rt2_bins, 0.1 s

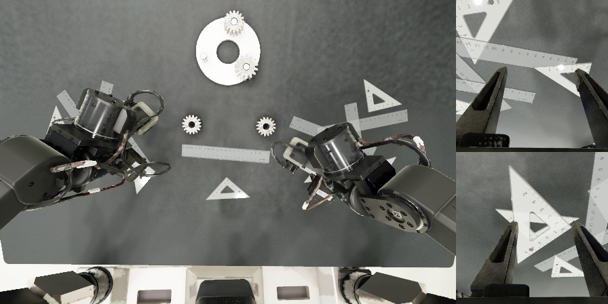R 272 -200 55, -2 -2 -100, 88 -48 -1, 54. L 311 203 63, 0 0 -100, -71 -70 1, 66. Camera 380 -3 563, -16 1 -99, 1 -100 -1

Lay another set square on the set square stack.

0 128 128 130 128 128 128 153 131 152 128 128 128 165 85
